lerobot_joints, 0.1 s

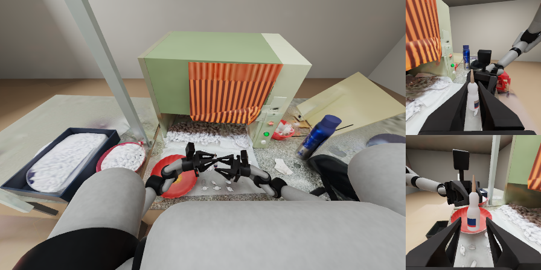R joints 2 48 -40 -98 30 -37 -48, 382 -8 184, 17 98 8, 98 -17 0, 49. L joints 24 42 -12 -121 25 -15 -59, 384 9 228, 18 -98 9, -98 -18 0, 20. Torso joints 704. Base. Camera 64 58 699, 70 0 -72, 0 -100 0
{"right_j1.pos": 2.4, "right_j2.pos": 47.9, "right_j3.pos": -40.1, "right_j4.pos": -97.6, "right_j5.pos": 30.1, "right_j6.pos": -36.8, "right_j7.pos": -47.7, "right_grip.pos": 54, "left_j1.pos": 23.8, "left_j2.pos": 41.5, "left_j3.pos": -12.3, "left_j4.pos": -120.5, "left_j5.pos": 25.0, "left_j6.pos": -14.7, "left_j7.pos": -59.4, "left_grip.pos": 22, "t1.pos": 703.6, "forward.pos": 0.0, "left.pos": 0.0, "turn_left.pos": 0.0}

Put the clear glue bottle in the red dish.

{"right_j1.pos": 2.4, "right_j2.pos": 48.2, "right_j3.pos": -39.8, "right_j4.pos": -97.6, "right_j5.pos": 31.0, "right_j6.pos": -37.5, "right_j7.pos": -48.7, "right_grip.pos": 56, "left_j1.pos": 24.1, "left_j2.pos": 42.6, "left_j3.pos": -11.5, "left_j4.pos": -121.2, "left_j5.pos": 25.5, "left_j6.pos": -14.5, "left_j7.pos": -59.3, "left_grip.pos": 11, "t1.pos": 703.6, "forward.pos": -0.2, "left.pos": -0.1, "turn_left.pos": 0.0}
